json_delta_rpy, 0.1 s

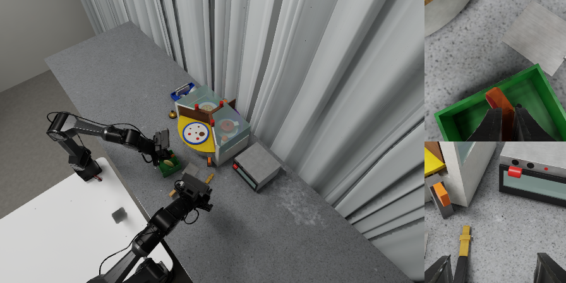R 307 -229 207, 77 24 -59, 30 -96 -1, 49. L 310 30 90, 46 -29 -84, -54 -84 -1, 10. Camera 111 -516 1065, 34 41 -84, 77 -64 0

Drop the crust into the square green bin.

{"right": {"grip": 0.50}, "left": {"position": {"x": -4.7, "y": -0.1, "z": -5.3}, "rotation": {"roll": 0.4, "pitch": 0.5, "yaw": -0.3}, "grip": 0.00}}
